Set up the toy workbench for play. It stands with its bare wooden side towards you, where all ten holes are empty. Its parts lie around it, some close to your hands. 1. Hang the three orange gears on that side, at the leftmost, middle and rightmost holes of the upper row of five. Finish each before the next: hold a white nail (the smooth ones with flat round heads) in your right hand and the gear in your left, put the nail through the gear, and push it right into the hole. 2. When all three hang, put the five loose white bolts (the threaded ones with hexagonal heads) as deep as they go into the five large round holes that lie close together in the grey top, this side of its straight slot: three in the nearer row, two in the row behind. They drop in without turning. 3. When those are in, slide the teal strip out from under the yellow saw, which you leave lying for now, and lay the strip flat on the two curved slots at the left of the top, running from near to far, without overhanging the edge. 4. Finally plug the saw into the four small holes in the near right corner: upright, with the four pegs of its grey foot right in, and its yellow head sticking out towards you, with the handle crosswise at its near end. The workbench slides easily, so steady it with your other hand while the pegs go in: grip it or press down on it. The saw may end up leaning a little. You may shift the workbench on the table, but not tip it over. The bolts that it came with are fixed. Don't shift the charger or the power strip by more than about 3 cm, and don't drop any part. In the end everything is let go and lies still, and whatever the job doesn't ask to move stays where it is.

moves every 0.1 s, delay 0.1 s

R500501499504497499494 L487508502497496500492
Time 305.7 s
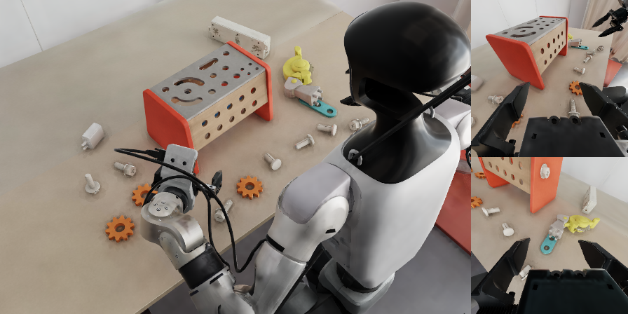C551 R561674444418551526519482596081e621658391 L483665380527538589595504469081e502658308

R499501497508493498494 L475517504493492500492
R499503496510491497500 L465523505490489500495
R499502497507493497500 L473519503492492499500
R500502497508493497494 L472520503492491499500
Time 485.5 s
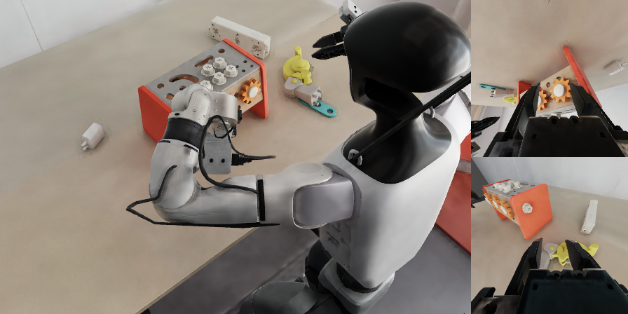C551 R544665464409540506511508599038e605634419 L489666395486589542401487495047e480629340

L497512487495503500500
L498509490495503500500
L498508491496502500500e500496496
L498508492496501499500e500495495
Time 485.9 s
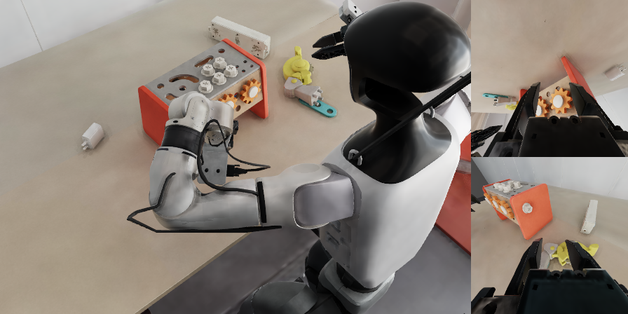C551 R544665464409540506511508599038e605634419 L488669392487591539401487500047e480630338

L497509492496501500500
L500510492496502499500
L499509491496501500500
L499506494497501500500
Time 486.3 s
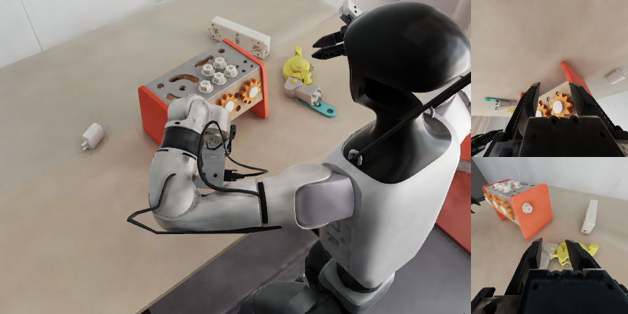C551 R544665464409540506511508599038e605634419 L487671390487592536401486501047e480629337

L500503497
L500503498
L501503498
L501503498
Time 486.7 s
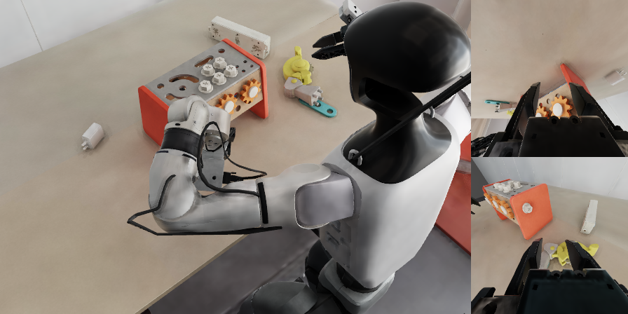C551 R544665464409540506511508599038e605634419 L487671389487593535401485502047e480629336

L502502498
L501502498
L501503498
L501503498
L501502498
L501502498
L501503498
L501503498
R505511492500506498506 L501503498
R510522483500511496506 L501502498
R511524477500513497500 L501502498
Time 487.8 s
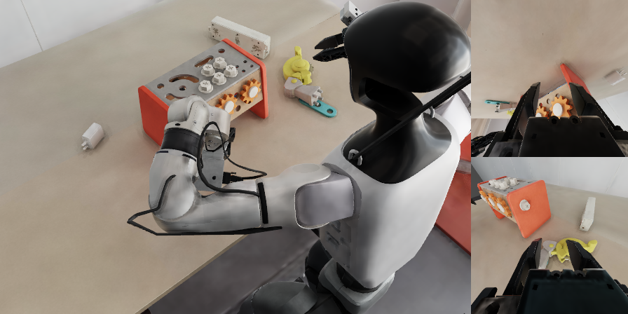C551 R548670463411544513518507598043e608633417 L487671389487593536401485502047e480629336

R507523475500514497500 L501502498
R507524476500516496500 L501503498
R506520479500513497500 L501503498
R505518481499513497500 L501502498
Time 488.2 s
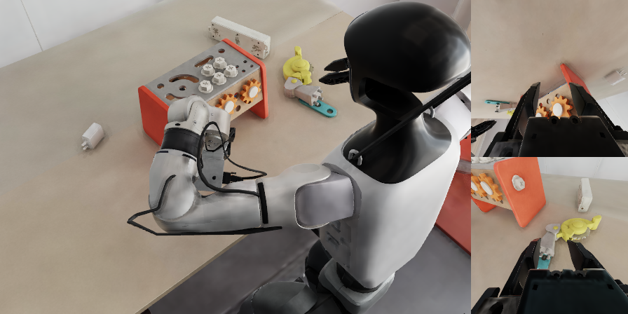C551 R551678455417549529536506593043e615630413 L487671389487593536401485502047e480629336

R506516484500513496500 L501502498
R507515485500512495500 L501502498
R505512487500508496500 L501503498
R504510489500507496505 L501503498
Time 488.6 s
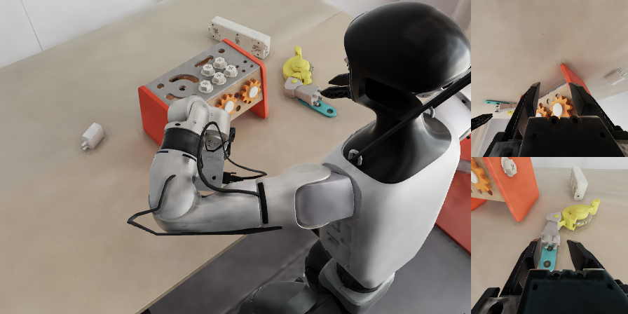C551 R553683451425552540550505587043e617629411 L487671389487593536401485502047e480629336

R504509490500507496505 L501502499
R504509490500507496500 L501502498
R505509490500506496500 L501502498
R504509490500505496500 L501503498
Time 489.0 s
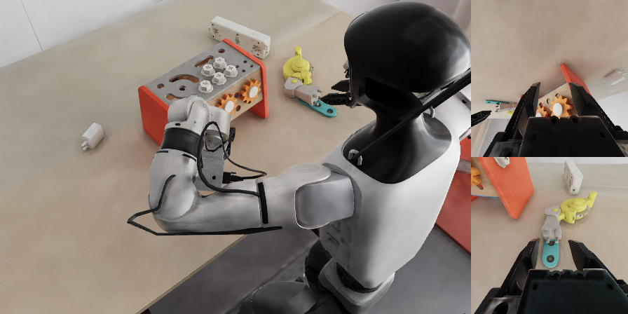C551 R555685449431554548558502582047e617629411 L487671389487592536401485502047e480629336

R503509490499505497500 L501503498
R502508491499504497500 L501503498
R501507492 L501503498
R501505493 L501503498
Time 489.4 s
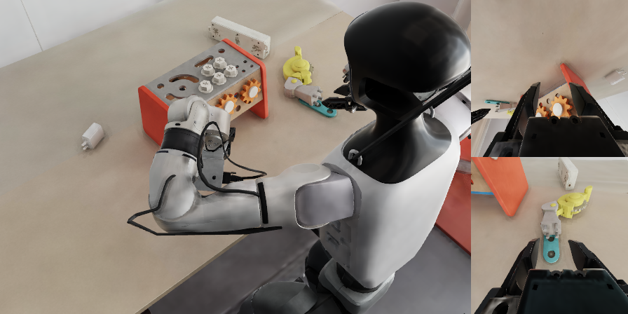C551 R555686447435556552563500578047e617630411 L487671389487592536401485502047e480629336

R500504494 L501503498
R500504494 L501503498
R500504495 L501503498
R500504495 L501503498
R500504495 L501503498
R500504495 L501502499
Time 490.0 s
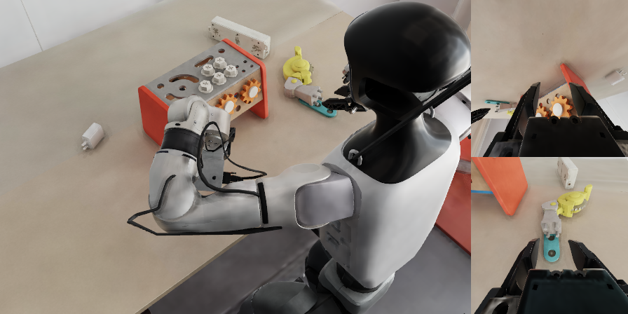C551 R555686447436556552563500578047e617630411 L487672389487593535401485502047e480629336

R500504495 L501501499
R500503496
R500502497
R500501498
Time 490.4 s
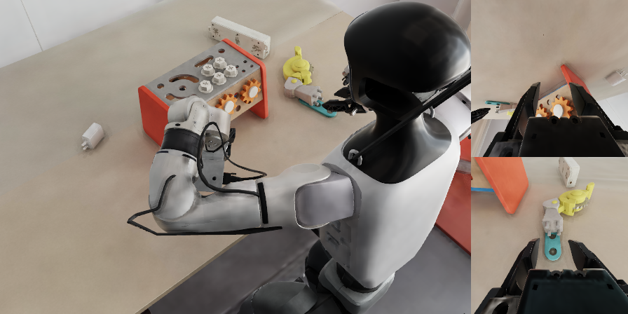C551 R556687446435557551562500578047e617630411 L487672389487593535401485502047e480630336

hold
hold
hold
hold
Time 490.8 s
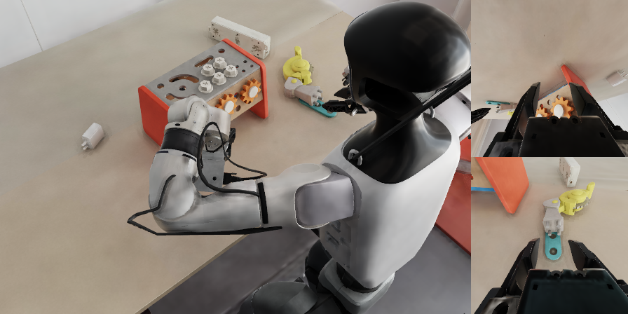C551 R556687446435557551562500578047e617631411 L487672389488593535401486502047e480630336

R498507501
R496512503
R498511504
R500510505
R499508505
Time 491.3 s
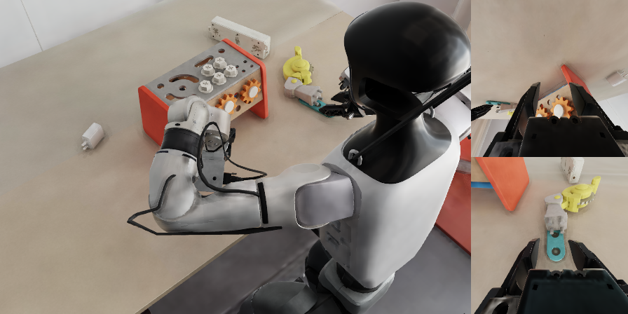C551 R554691446435557550562501578047e616634412 L487672389488593535401486502047e480630336

R498509504
R500505504
R499505504
R499506504
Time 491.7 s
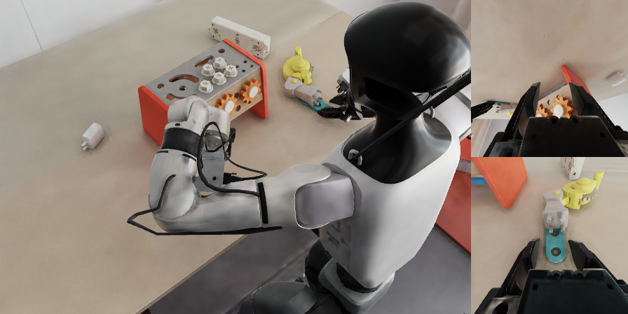C551 R554693447436557551562501578047e615636412 L487672389488593535401486502047e480630336

R498507504
R498505504
R499503503
R499501502
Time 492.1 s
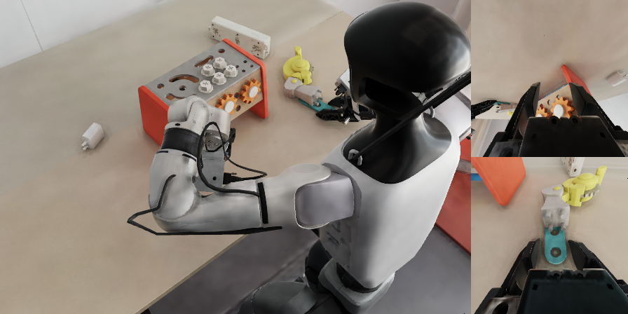C551 R553695448436557551562501578047e615638412 L487672389488593535401486502047e480630336

R500501501500500500474
R500500501500501500474
R500500501500500500484
R500500500500500500490
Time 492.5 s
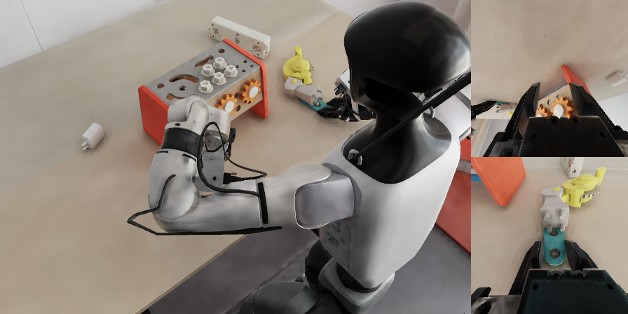C551 R553695448436557551562500578033e615638412 L487672389488593535401486502047e480630336

R500500500500500500490
R500500500500500500490
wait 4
R507500494
R514500489
R520500484
R521500483
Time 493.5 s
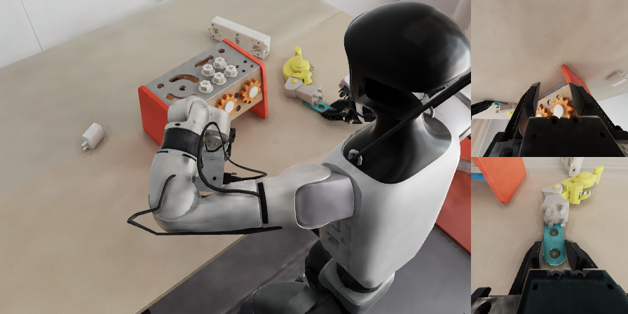C551 R557695445435556551563501578033e617637411 L487672389488593535401486502047e480630336

R519499484
R516499486
R513499489
R508499493
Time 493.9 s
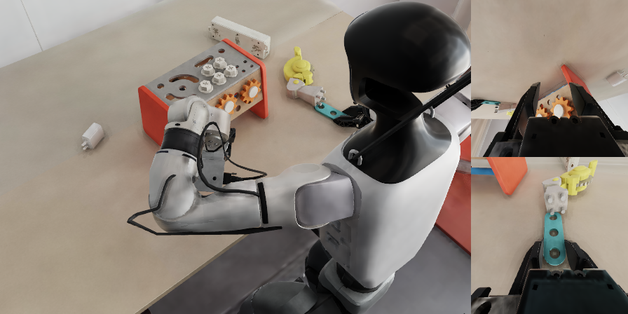C551 R563695440435557551562501578033e619634409 L487672389488593535401486502047e480630336

R507499495
R507500495
R509500495
R508499495
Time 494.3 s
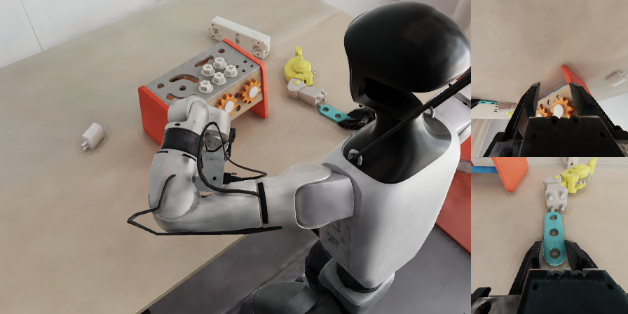C551 R565695438435556551562501578033e620633408 L487672389488593535401486502047e480630336

R508499494
R508499494
R506500496
R504500498
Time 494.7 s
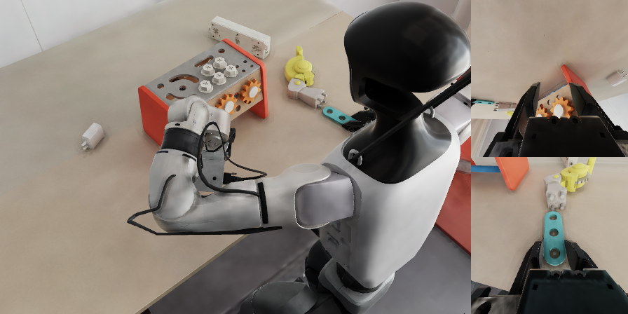C551 R567695436435556551562501578033e621632407 L487672389488593535401486502047e480630336

R503500499
R503501499
R503501499
R503501499
R503501499
R503501500
R502501500
R502501500
R503501500
R503501500
R503501500
R503501500
R496478499500501501490
R489455498501501502490
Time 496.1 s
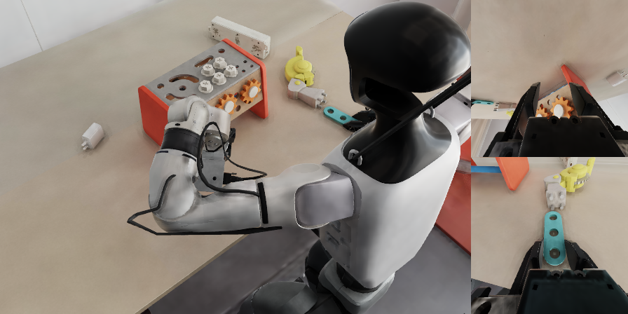C551 R567693436435556551562500578033e621630407 L487672389488593535401486502047e480630336

R471446495501502506490
R454451491501502510490
R445457488501502512490
R446459489502502512490
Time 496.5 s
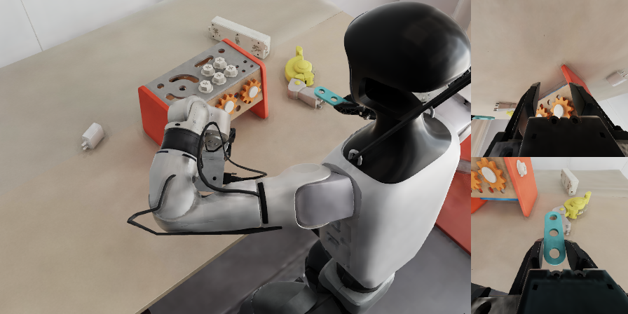C551 R554675435431547555564504577033e618625409 L487672389488593535401486502047e480630336

R445461489502501511490
R446462490503501510490
R453469491502502506490
R461477493501502503490
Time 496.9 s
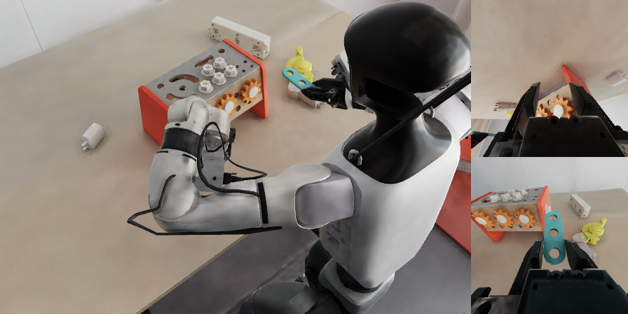C551 R534661431426535557563511577033e611633415 L487672389488593535401486502047e480630336

R467481496501502501490
R477487499
R476488499501503499490e467514510
R471487499500503499490e459513509
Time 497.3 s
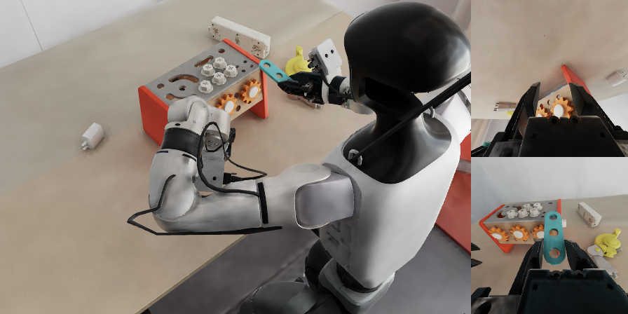C551 R524656430427535558565510575033e598640421 L487672389488593535401486502047e480630336

R462482497
R474486502501503499490
R473490500500504498490
R469491499499504496490
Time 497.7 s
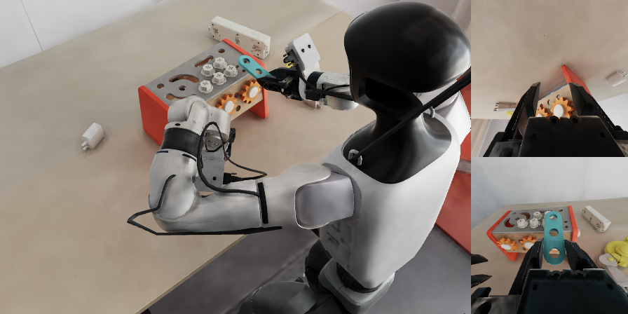C551 R513652428428536560566510574033e584642423 L487672389488593535401486502047e480630336

R461489496498503495490
R473493501499503495490
R472495500498503494490
R467495499498503494490
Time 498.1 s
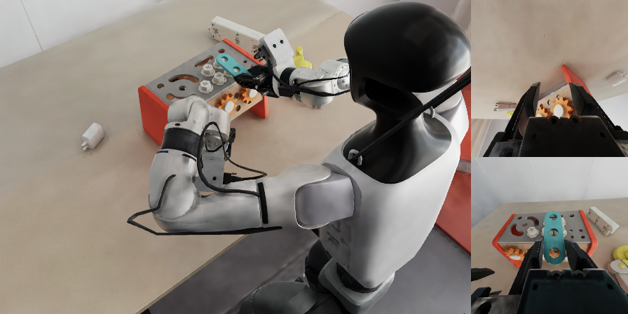C551 R502650427432541560569508572033e570639421 L487672389488593535401486502047e480630336

R459493495497502493490
R471495499497503494490
R471496499497503493490e469494482
R470495498497502494490e468495478
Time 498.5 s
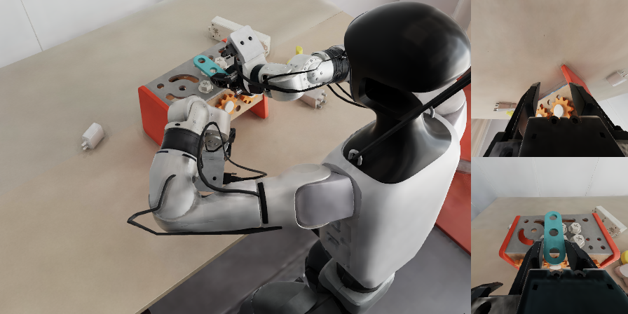C551 R490649424437549560570504571033e558635417 L487672389488593535401486502047e480630336

R468491497498502495490
R475489503499503496490
R479492500499502496490
R484498500499502497490e484497483
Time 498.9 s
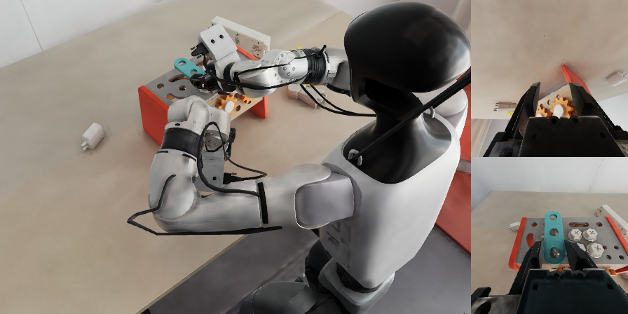C551 R480648423441554560572500570033e549633410 L487672389488593535401486502047e480630336

R488502498e488504485
R491500500500500500490
R493498502
R492500498500500500490
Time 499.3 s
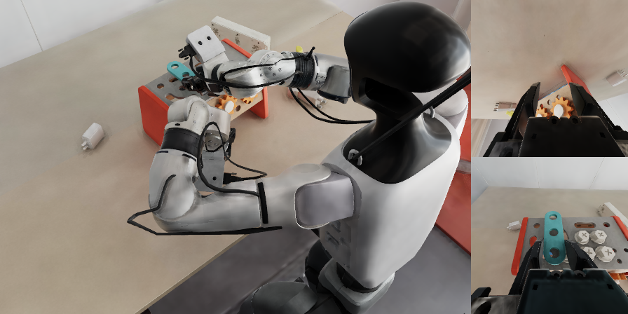C551 R477651423444558559573500569033e546633406 L487672389488593535401486502047e480630336

R491499496
R491498496501500500490
R493497498
R495495497e496501493
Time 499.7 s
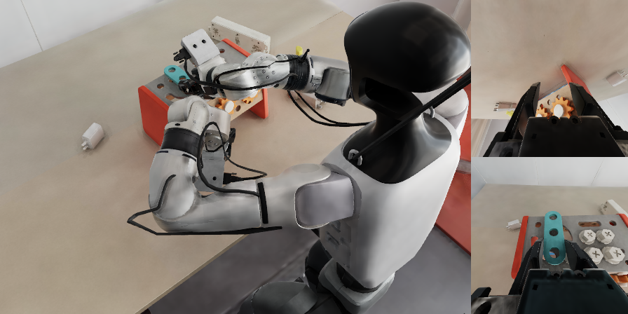C551 R475653422445559559573500568033e544633404 L487672389488593535401486502047e480630336

R497494498e497502496
R497493497
R498493499
R498494498
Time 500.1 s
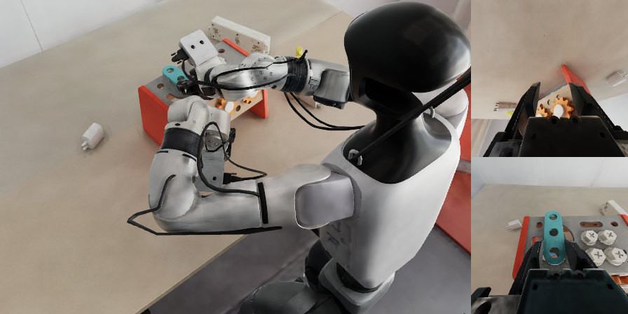C551 R475653423445558560573500568033e544633403 L487672389488593535401486502047e480630336

R498494497
R498494497
R498494497
R498494497
R498494497
R498494497
R497494497
R498495497
R498496498
R498497498
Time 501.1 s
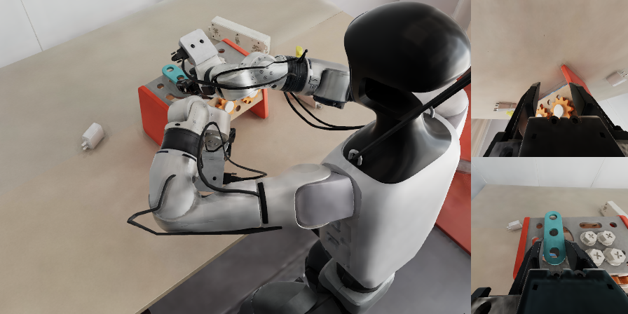C551 R475652422444558560573499568033e544633402 L487672389488593535401486502047e480630336

R498497498
R498497498
R499497498
R499497498
R498497498
R498497498
R499497498
R499497498
R499497498
R499500497
R499502496
R499505496
R499506496
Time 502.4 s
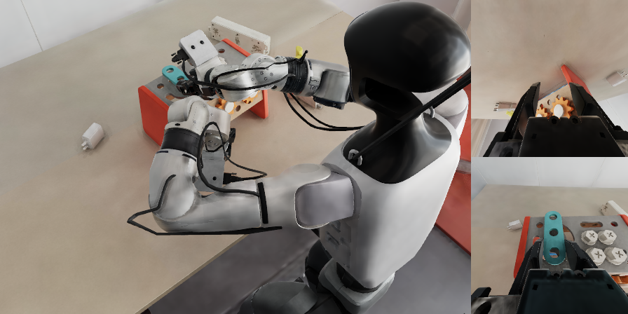C551 R475653422444558559573500568033e544634402 L487672389488593535401486502047e480630336

R499506496
R499505497
R499502497
R499501497
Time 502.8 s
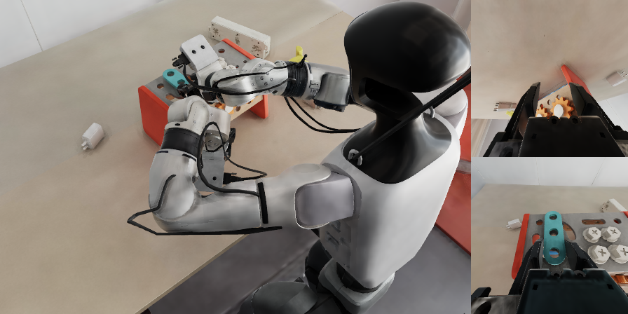C551 R475654422444557560573500568033e544635402 L487672389488593535401486502047e480630336

R499501497500499500514
R499502497500499500509
R499502498500499500505
R499502498
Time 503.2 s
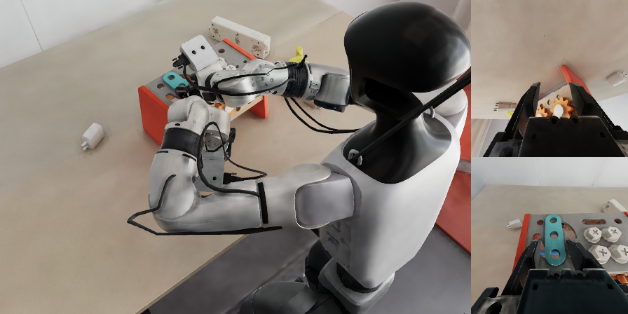C551 R475654421444557560573500569042e544636403 L487672389488593535401486502047e480630336

R499502498
R500502498
R500501498
R500501498
R499502498
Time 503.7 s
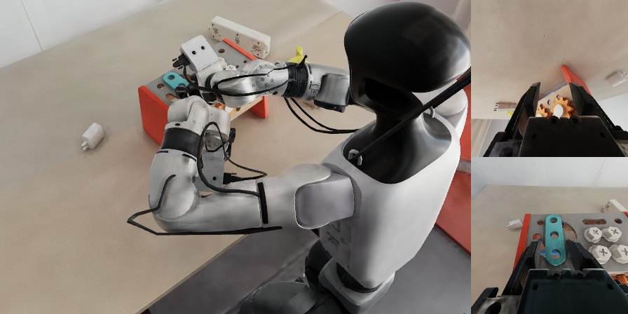C551 R475654421443557560573500569041e544635403 L487672389488593535401486502047e480630336

R499502498
R500502498
R500502499
hold
R499502499
R500502498
R500502499
hold
R500502499
R500501499
R506484506499501499500
R513467513499503499500
R521472521498504499510
R525487523497504499510
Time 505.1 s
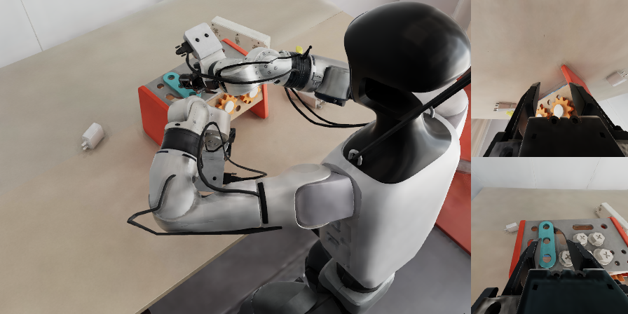C551 R479647426447558562576499566044e546633406 L487672389488593535401486502047e480630336

R527498526497505499506
R517498516498503500500e508511508
R517498516498503500508e508511506
R521497522498505501508
